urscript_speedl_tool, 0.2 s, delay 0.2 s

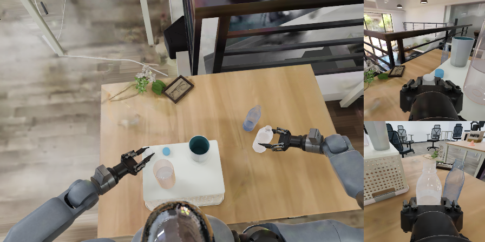R 343 1120 425, -80 51 32, 38 0 93, 63. L -145 1010 327, 68 38 63, 68 1 -74, 32. Camera 1250, -2 91 41, 100 2 0

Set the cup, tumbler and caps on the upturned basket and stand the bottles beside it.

speedl(in_tool([-0.016, 0.002, 0.012, 0.00, 0.00, 0.00]), a=5) # right
rq_move(199) # right
speedl(in_tool([-0.020, 0.002, 0.010, 0.00, 0.00, 0.00]), a=5) # left
rq_move(255) # left
